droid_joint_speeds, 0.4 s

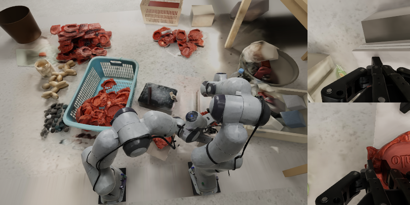R joints -7 6 -12 -137 -9 111 -6, 318 -451 130, -55 1 -84, 13 99 -7, 19. L joints -61 28 -13 -116 -22 172 -26, 216 -381 139, 1 -52 -86, 43 78 -46, 0. Camera -189 11 1248, 53 -2 -85, -8 -100 -3

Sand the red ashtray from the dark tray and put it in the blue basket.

[0.00, 0.06, 0.00, 0.03, 0.01, 0.02, -0.01, 1.00, 0.00, 0.00, 0.00, 0.00, 0.00, 0.00, 0.00, 1.00]
